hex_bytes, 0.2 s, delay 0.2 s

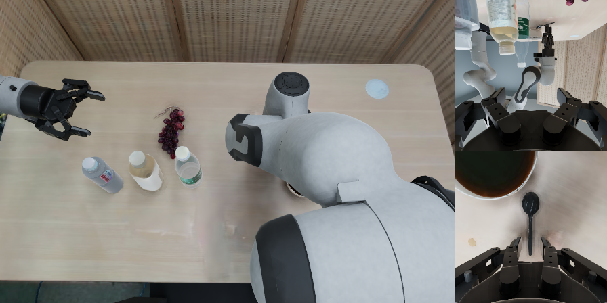R 127 860 338, 0 100 -2, -93 -1 -36, 32. L -308 645 333, 97 4 -22, 22 0 98, 85. Camera 894, 0 94 35, 100 0 0

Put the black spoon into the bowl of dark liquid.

7FA8008358008008009EF800800800800800800001
